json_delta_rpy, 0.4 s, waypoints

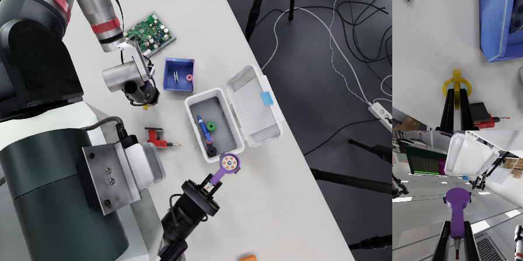R 210 -81 261, 88 44 20, -41 90 -16, 20. L 108 288 60, 0 0 -100, 80 -60 0, 8. Camera 182 -23 918, 6 14 -99, 91 -40 0

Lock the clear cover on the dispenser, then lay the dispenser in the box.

{"right": {"position": {"x": -39.8, "y": 38.6, "z": -38.9}, "rotation": {"roll": -8.9, "pitch": -0.3, "yaw": 14.7}, "grip": 0.00}, "left": {"position": {"x": 0.8, "y": 0.3, "z": 0.8}, "rotation": {"roll": 0.1, "pitch": -0.1, "yaw": 0.0}, "grip": 0.00}}
